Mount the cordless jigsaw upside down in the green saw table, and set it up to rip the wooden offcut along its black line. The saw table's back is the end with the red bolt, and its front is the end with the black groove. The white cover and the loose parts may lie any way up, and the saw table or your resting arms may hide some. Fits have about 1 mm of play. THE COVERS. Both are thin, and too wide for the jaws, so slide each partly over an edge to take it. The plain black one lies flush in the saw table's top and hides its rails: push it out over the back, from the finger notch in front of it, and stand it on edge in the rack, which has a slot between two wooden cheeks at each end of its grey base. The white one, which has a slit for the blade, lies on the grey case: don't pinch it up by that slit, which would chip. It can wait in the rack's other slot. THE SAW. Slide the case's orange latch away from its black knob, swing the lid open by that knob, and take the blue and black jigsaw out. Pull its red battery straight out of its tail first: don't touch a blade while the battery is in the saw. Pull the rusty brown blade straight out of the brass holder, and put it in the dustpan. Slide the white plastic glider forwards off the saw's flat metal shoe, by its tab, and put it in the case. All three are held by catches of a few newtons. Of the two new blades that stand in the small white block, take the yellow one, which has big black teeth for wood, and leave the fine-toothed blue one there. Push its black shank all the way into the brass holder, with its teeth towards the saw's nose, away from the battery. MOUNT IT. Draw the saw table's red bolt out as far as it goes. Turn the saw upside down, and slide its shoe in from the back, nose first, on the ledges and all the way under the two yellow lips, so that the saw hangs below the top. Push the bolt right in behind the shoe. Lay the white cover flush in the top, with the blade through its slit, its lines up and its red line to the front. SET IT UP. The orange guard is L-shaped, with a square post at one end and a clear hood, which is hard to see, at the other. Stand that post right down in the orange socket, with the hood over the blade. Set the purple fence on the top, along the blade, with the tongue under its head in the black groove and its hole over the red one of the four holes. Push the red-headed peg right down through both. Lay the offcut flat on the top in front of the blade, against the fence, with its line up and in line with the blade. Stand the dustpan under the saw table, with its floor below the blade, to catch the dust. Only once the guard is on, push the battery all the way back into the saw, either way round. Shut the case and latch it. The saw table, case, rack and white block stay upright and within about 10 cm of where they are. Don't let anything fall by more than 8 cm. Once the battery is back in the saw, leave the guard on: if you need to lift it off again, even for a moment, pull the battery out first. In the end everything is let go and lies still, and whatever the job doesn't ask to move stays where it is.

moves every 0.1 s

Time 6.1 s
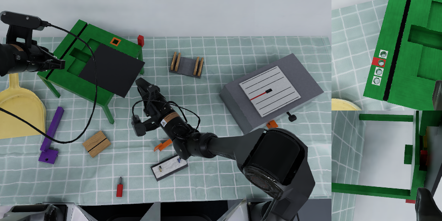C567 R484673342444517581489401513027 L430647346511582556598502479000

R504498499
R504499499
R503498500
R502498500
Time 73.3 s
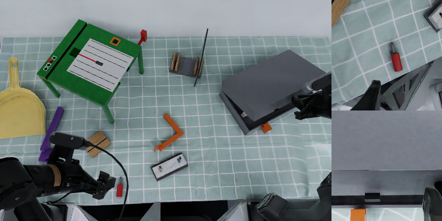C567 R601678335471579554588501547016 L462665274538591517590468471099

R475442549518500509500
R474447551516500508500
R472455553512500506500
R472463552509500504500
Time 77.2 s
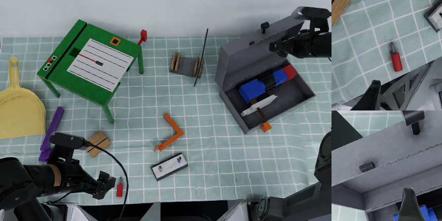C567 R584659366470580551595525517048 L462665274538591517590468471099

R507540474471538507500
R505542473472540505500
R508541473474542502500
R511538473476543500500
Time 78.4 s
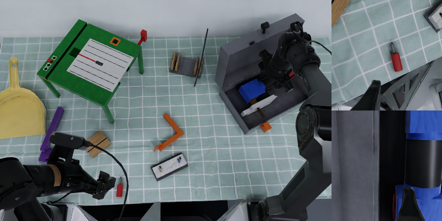C567 R589692356512599511548504412048 L462665274538591517590468471099

R503504507
R503503505
R503503504
R503503504
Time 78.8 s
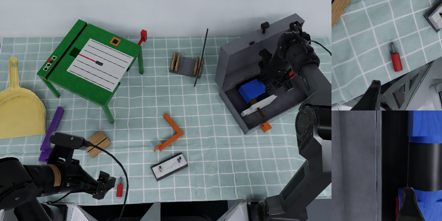C567 R589692357513598512547505412048 L462665274538591517590468471099

R502503503
R501502502
hold
hold
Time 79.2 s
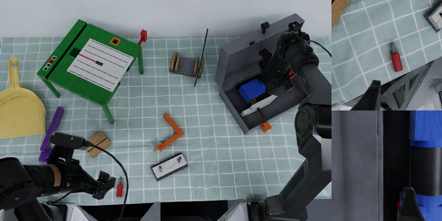C567 R590693358513598513547505412048 L462665274538591517590468471099

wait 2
R503511501
R506522502500500501500
R507528502
R507530499
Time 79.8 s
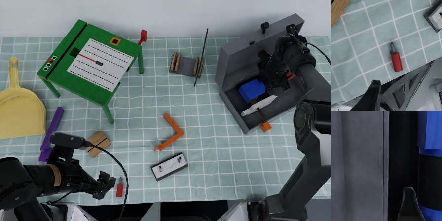C567 R591698360513598514547506412048 L462665274538591517590468471099

R507529498
R506527499
R505519498
R504511496
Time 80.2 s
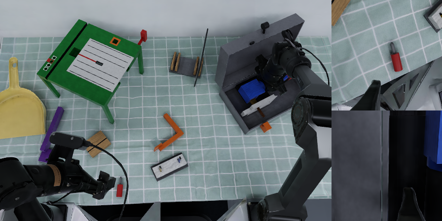C567 R591705360512598514548506412048 L462665274538591517590468471099

R503505496
R503503495
R504503495499500500460
R503503495499500501460
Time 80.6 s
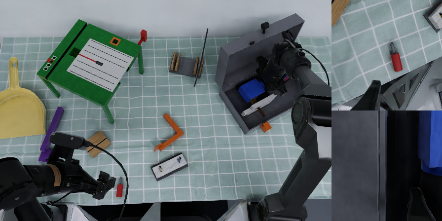C567 R592706360513598514547506412038 L462665274538591517590468471099

R502502496499500501463
R502502497499500501463
R502502497499500500463
R501502497
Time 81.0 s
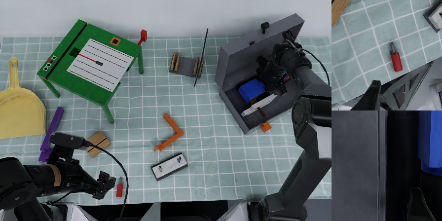C567 R592706360512598514547506412038 L462665274538591517590468471099

R501502497
R501502497
R501502497
R501502498
R501502498
R501502498
R501502498
R501502498
R501501498
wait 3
R501488499 L501497513506496500460
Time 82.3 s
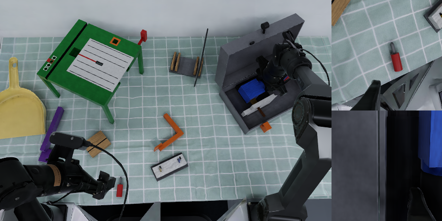C567 R592706360512598514547507412038 L462665274538591517590468471099

R500474500501500500490 L503493526513493501460
R500460500 L510485547524491498462
R498446502 L518478561532491495481
R496436509505500500490 L528476571539498493493
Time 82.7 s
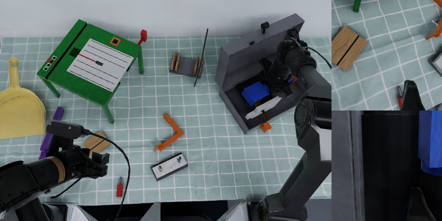C567 R594701356513599507547500412038 L464661290537582545592474472048

R494431515508499500490 L533478573542504493500
R493445516509499501490 L541488557539516496500
R492460514508499501490 L548496542535525499500
R490459509508493497490 L554510516529536500500
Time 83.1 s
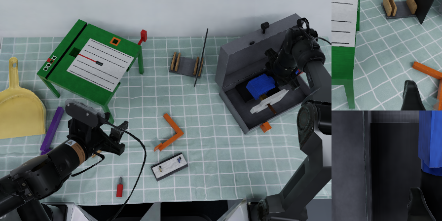C567 R594692356513599508547501412038 L476657309549555567585488448048

R489450505509487493490 L558521496525544501500
R488430499510478486490 L555524482517544499500
R489417493510471480490 L550521478512541496500
R489413492509465476490 L550519488493528489500
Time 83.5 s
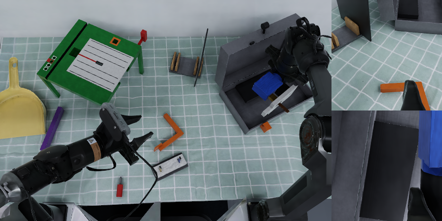C567 R594680354522597514561497421038 L491664307574545551557500418048

R491415494509463473490 L553519499478518486500
R492422500509462473490 L544516509471507488500
R492427504509461472490 L534513513472502491500
R490428508509461472490 L519508509482500495500
